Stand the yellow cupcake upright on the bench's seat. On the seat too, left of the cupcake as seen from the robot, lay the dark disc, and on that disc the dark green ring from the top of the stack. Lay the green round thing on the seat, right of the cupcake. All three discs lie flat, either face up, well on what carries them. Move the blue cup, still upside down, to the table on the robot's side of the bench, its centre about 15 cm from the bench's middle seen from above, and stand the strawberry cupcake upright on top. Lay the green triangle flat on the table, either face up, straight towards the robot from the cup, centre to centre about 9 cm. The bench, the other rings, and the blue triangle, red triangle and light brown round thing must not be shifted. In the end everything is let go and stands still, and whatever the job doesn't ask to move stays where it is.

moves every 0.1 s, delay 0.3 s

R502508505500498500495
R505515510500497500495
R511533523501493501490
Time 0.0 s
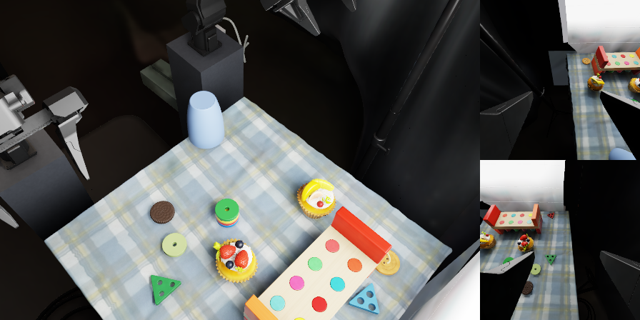C555 R448602307555564447428504431087 L540603392550567445425502434087

R514546532502489501492
R517558539502486502492
R518560541502486502500
R520561543501485502500
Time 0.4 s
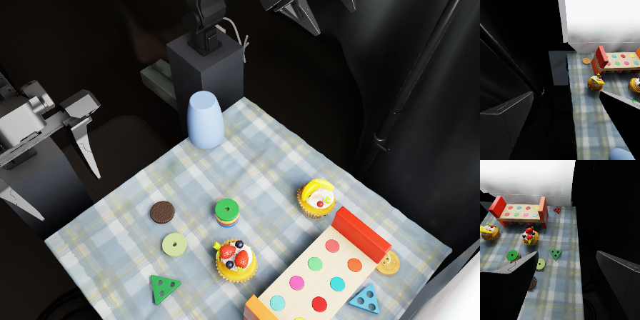C555 R451614316559566453435504424067 L540603392550567445425502434086

R519561542501485502500
R517558532501488502500
R517553524501491501500
R513537510500495500500
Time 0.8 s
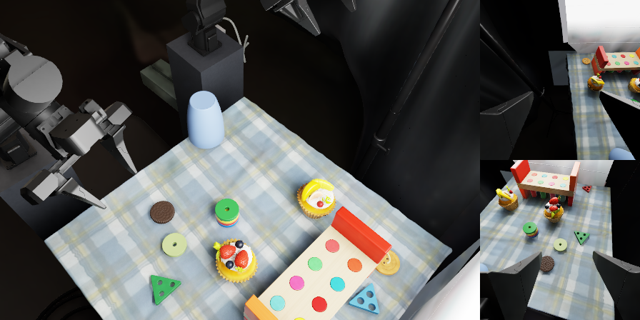C555 R459638333566568468453504412067 L540603392550567445425502434086

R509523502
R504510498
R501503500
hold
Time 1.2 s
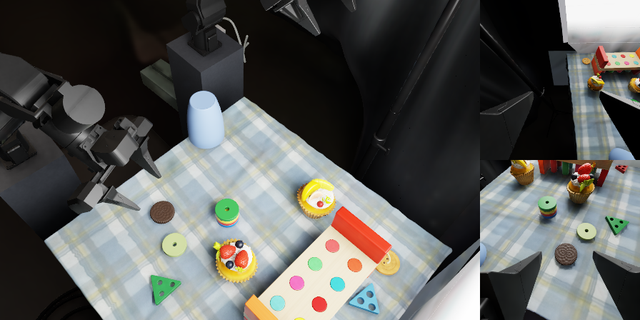C555 R464654339568569474460504408067 L540603392550567445425502434086

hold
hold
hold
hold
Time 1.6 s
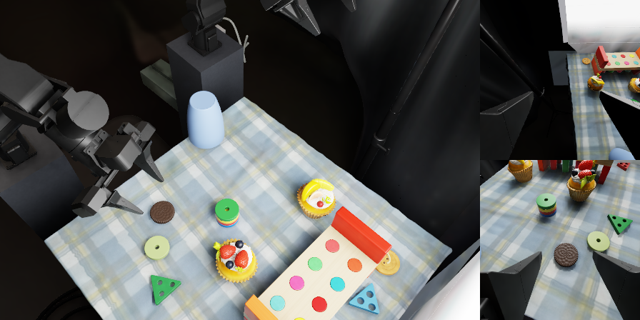C555 R464655339567569474460504408067 L540603392550567445425502434086

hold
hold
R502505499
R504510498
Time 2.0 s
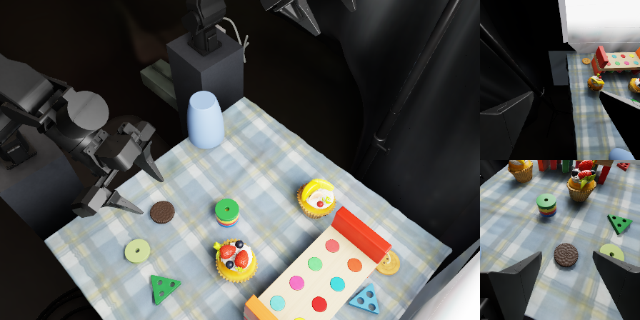C555 R464655339568569474460504408067 L540603392550567445425502434086

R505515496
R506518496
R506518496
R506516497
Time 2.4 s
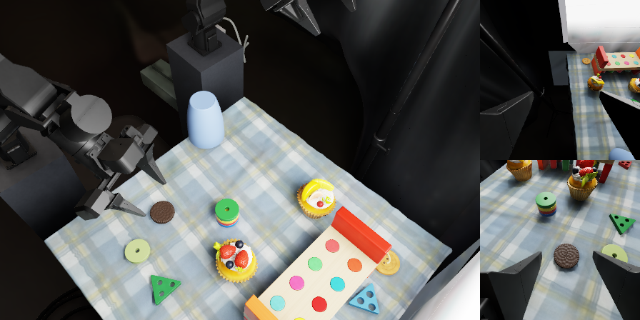C555 R465658339568569474460504408067 L540603392550567445425502434086

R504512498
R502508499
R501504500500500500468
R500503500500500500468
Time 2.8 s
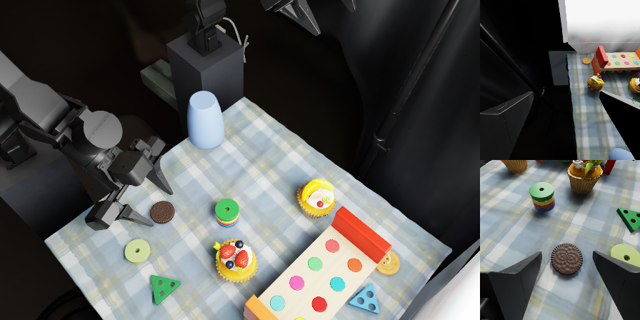C555 R468665337568569474460504408067 L540603392550567445425502434086

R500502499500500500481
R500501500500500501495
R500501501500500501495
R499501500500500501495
